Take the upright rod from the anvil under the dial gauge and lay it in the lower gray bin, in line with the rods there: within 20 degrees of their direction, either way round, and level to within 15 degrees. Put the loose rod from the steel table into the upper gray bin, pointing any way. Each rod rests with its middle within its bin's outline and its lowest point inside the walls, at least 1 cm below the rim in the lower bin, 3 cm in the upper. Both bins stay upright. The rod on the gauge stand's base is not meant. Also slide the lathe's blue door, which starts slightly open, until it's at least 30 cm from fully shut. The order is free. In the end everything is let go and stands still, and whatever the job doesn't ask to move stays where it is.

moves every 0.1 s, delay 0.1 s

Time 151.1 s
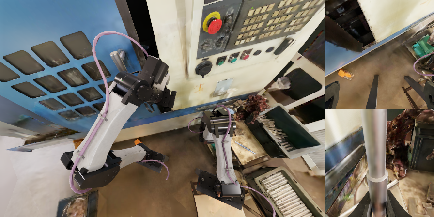C563 R578698316584523549550497414013 L484610315519590540593497462090

R500500499500500500488
R500500499500500500488
R496498496
R491496493
R478494484
R465492478
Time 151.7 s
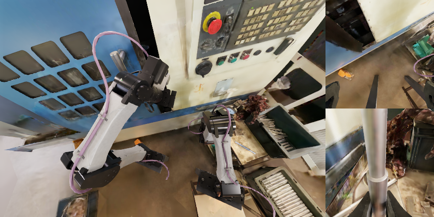C563 R577697314584523549551497414013 L484610315519590540593497462090

R471482466496500507490
R485474456492500514490
R508462451490502521490
R521464451488501525490
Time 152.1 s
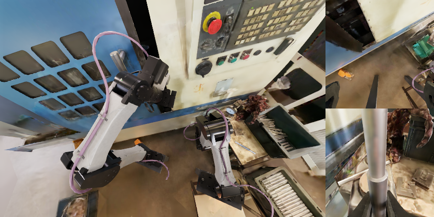C563 R568693303580533551556493417013 L484610315519590540593497462090

R528476447483499529490
R530486441478497530490
R532496436476496531490
R531503434474494531490
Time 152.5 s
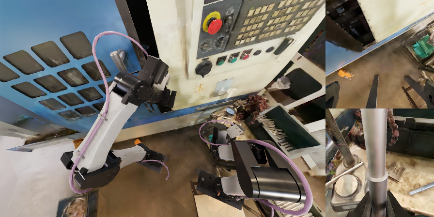C563 R581678287570556543551502414013 L484610315519590540593497462090

R531513431473493532490
R528517432474491533490
R529513441479491532490
R531506448484491530490
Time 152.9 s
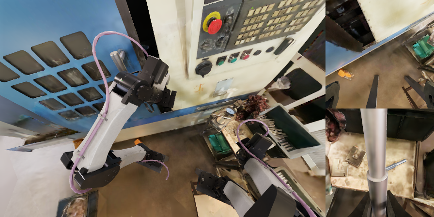C563 R601680260550584521542497409013 L484610315519590540593497462090

R531505450487492528490
R531506448488493527490
R529508445490494525490
R528509443491495523490
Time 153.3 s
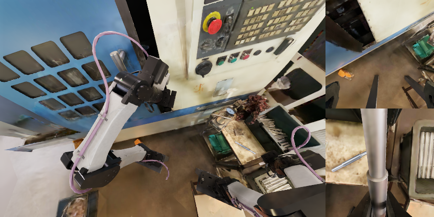C563 R615682243531595509540496409013 L484610315519590540593497462090

R525512440492496521490
R522513438493497520490
R520515436495498519490
R518516434495499518490
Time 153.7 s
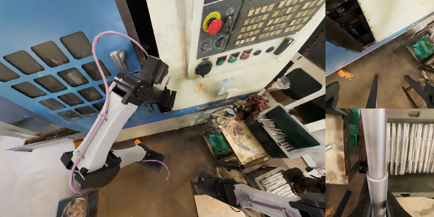C563 R628688222513599501538496407013 L484610315519590540593497462090

R516522436495499517490
R514526438496499517490
R507531454497499515490
R501534467498499513490
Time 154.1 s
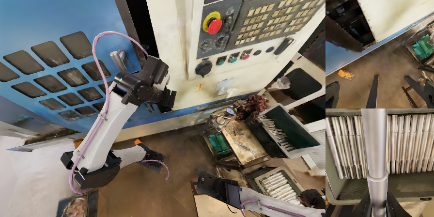C563 R638698200501600496534496406013 L484610315519590540593497462090

R493526483499498511490
R493517492500498509490
R494504498501498506490
R496496499501499504490
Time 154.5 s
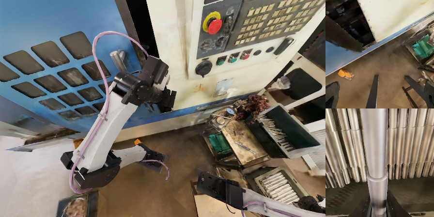C563 R639709193493600494534497406013 L484610315519590540593497462090

R495493501501499504490
R494493501501499504490
R495493501501499504490
R494493501501499504490
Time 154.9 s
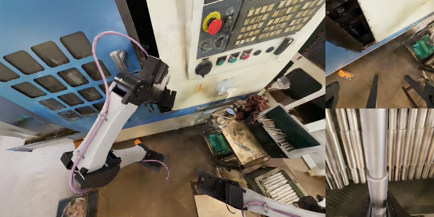C563 R639709193494600494535497406013 L484610315519590540593497462090

R494494501501499504490
R493496502501500503490
R494497501
R497498501
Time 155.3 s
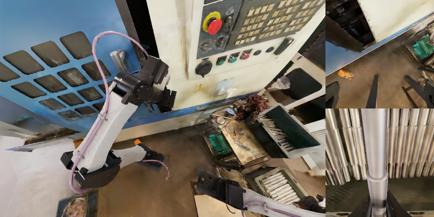C563 R638708193491599495536498407013 L484610315519590540593497462090

R499498500
R500498500
R501498500
R501498500
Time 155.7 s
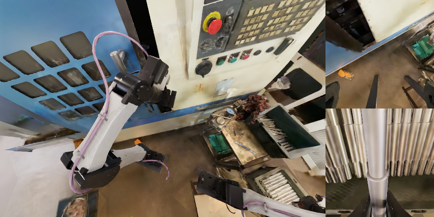C563 R637708193490599495536499407013 L484610315519590540593497462090

R501498500
R501498500
hold
R501498500
hold
R501498499
R502498499
R502498499
R502498500
hold
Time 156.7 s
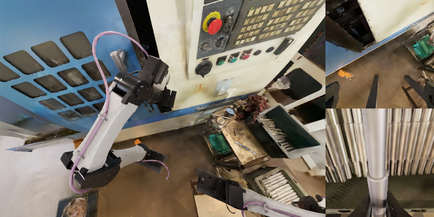C563 R637708193490599495536499407013 L484610315519590540593497462090

hold
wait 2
R501504500
R501508500500499500490
R501518500500498501490
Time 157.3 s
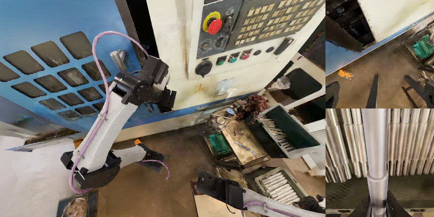C563 R638708193491599495536498407013 L484610315519590540593497462090

R500528500500497501490
R498540501500497502490
R496551501500497503490
R495550501500497503490
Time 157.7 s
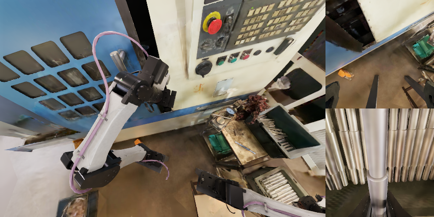C563 R639712193493600495536498407013 L484610315519590540593497462090

R497543500500497502490
R501531499
R503525499
R502520499
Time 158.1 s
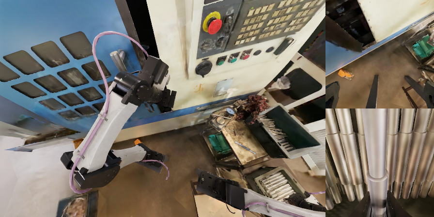C563 R638722193491599495537498407013 L484610315519590540593497462090

R499517500
R496516501
R495515501500498503490
R495515501500498503490
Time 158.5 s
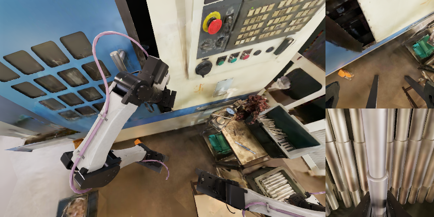C563 R639722193493600494537497407013 L484610315519590540593497462090

R494515500500499503490
R494513500500499503490
R495508500
R500502500
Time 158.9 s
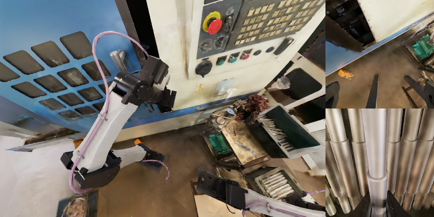C563 R637726193491599494538498407013 L484610315519590540593497462090

hold
hold
hold
R498501501
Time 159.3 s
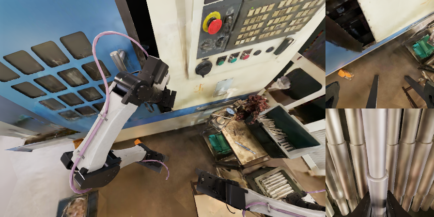C563 R638726192491599494538498408013 L484610315519590540593497462090

R498501501
R498501501
R498501500
R498500500
R498500501
hold
R498500501
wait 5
R498500500501500500514
R498500500501500500512
R499500500500500500510
R498500503
R498500503
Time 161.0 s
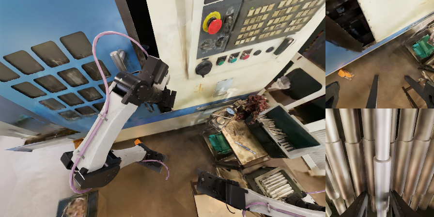C563 R638726192491599493538497407024 L484610315519590540593497462090

R498500502
R498494502
R498488503
R497470503
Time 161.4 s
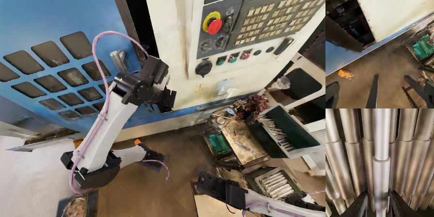C563 R638726192491599493538497407024 L484610315519590540593497462090

R498452503
R500430509501503499500
R503416514500506497500
R496426533499517495500
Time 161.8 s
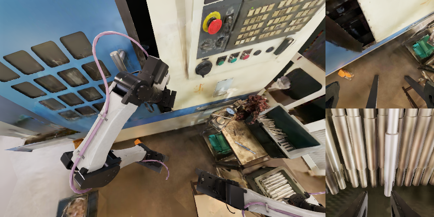C563 R635711194489599495537499407024 L484610315519590540593497462090

R486444549499526496500
R477468561499534497506
R477483563500538497506
R482488561499542494506
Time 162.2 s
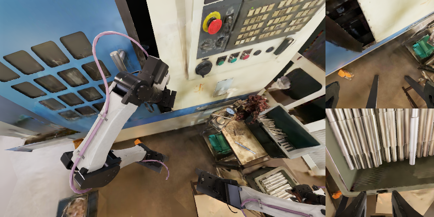C563 R628699209488599496520498402028 L484610315519590540593497462090

R490487559498544491500
R496486560497545488505
R499487562498546487500
R497491566498546487505
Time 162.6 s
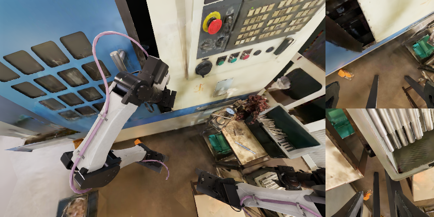C563 R617697229486599496485494401034 L484610315519590540593497462090

R496495570499546487500
R497507572499541488500
R499517573500537489500
R505527563501528490500
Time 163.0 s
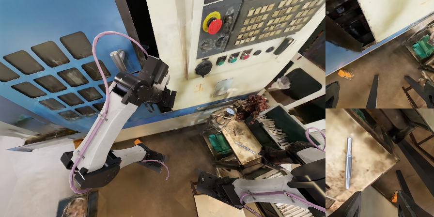C563 R609698251491599496454492412038 L484610315519590540593497462090

R508536553501521492500
R515528538502515492500
R519518530503511492500
R520506521503507492500
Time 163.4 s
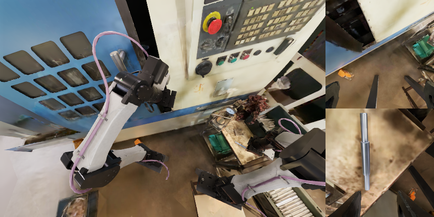C563 R605709264491599495441490420038 L484610315519590540593497462090

R519501516503505492500
R516499511502503494500
R515499509502503494500
R514499508502502495500
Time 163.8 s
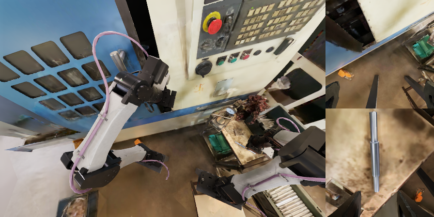C563 R606710267493600496438493422038 L484610315519590540593497462090

R514499508502502495500
R512499507501501495500
R509500504500501496500
R504501500
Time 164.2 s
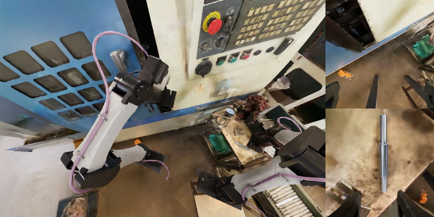C563 R609710269496600499436496423038 L484610315519590540593497462090

R502501499
R501501498
hold
hold
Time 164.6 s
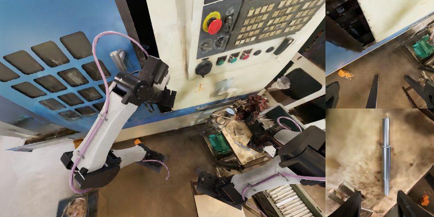C563 R610710269498600498436497424038 L484610315519590540593497462090

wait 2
R499503499
R499506498
R499515495500498501500
R499523492
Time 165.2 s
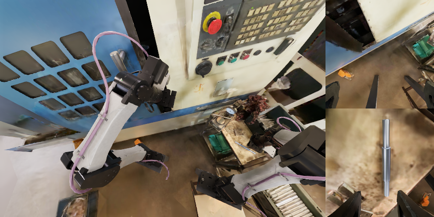C563 R610711269498600497436497424038 L484610315519590540593497462090

R499530490500497500500
R498534490501496500500
R499532491501497500500
R501528494
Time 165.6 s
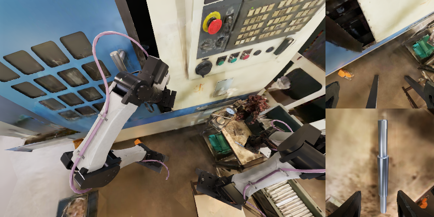C563 R609720267497600496437495422038 L484610315519590540593497462090

R502520497
R503513499502498499500
R505506501502498498500
R505504501
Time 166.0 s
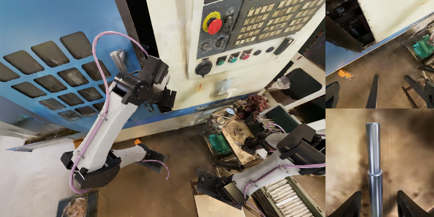C563 R608726266496600496438494422038 L484610315519590540593497462090

R504504500
R504504500
R504504500
R504504500
R504504500
R504504500
R504504500502499499462
R504504500502499499462
R501504497501499500484
